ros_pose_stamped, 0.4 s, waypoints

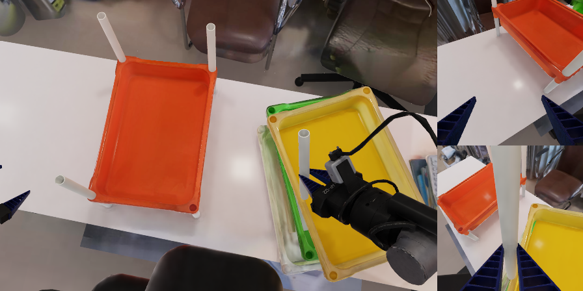R 350 -178 345, 48 63 -61, 74 -67 -11, 21. L 235 519 234, 71 -39 -59, -47 -88 1, 103. Camera 142 -21 1123, 29 5 -95, 18 -98 0
right_pose: {position: {x: 0.3501, y: -0.1781, z: 0.3449}, orientation: {x: -0.830, y: -0.341, z: -0.382, w: 0.221}}
right_gripper: {position: 0.0207}
left_pose: {position: {x: 0.2352, y: 0.5192, z: 0.2345}, orientation: {x: 0.865, y: -0.212, z: 0.440, w: 0.115}}
left_gripper: {position: 0.1034}

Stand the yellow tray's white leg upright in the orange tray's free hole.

right_pose: {position: {x: 0.3050, y: -0.0319, z: 0.3344}, orientation: {x: -0.678, y: -0.436, z: -0.465, w: 0.366}}
right_gripper: {position: 0.0000}
